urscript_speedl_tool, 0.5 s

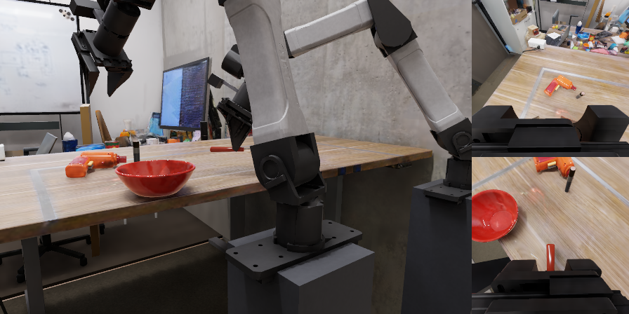R 3 127 853, -53 85 3, 7 0 100, 14. L -297 -9 761, -58 65 49, 64 0 77, 45. Camera 202, 0 18 98, 100 0 0

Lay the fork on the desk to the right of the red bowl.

speedl(in_tool([0.043, -0.085, 0.063, 0.00, 0.00, 0.00]), a=5) # right
rq_move(255) # right
speedl(in_tool([0.000, 0.000, 0.000, 0.00, 0.00, 0.00]), a=5) # left
rq_move(95) # left
